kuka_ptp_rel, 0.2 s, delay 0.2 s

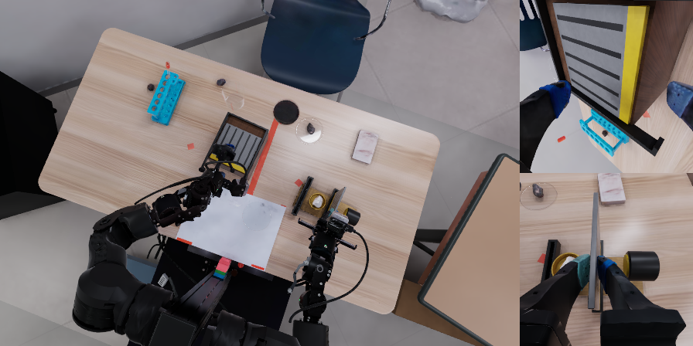R joints -13 31 -8 97 30 -16 -22, 321 -248 133, 82 -9 -56, -11 -99 1, 5. L joints -24 -27 53 88 23 -30 47, 360 91 119, 67 -6 -74, -74 8 -67, 93. Camera 216 -62 1137, 14 5 -99, 33 -94 0

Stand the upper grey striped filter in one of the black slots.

R: PTP_REL {A1 -0.56, A2 -0.99, A3 -0.37, A4 -1.98, A5 -0.57, A6 0.58, A7 4.14}
R: GRIP(0.0)
L: GRIP(93.3)
